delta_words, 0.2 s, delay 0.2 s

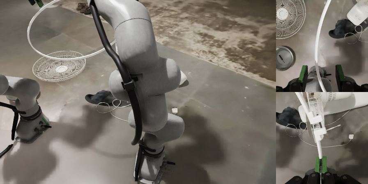R -57 324 876, 6 96 28, 99 -8 8, 5. L -491 289 940, 9 95 31, 90 5 -43, 49. Camera 1008, 0 68 73, 100 0 0

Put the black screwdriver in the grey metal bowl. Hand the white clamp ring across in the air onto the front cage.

R right 7 up 9 near 7 tipaway 1 cw 3 tipright 2 close 5 L left 5 up 3 near 3 tipnear 1 ccw 3 tipright 1 open 1
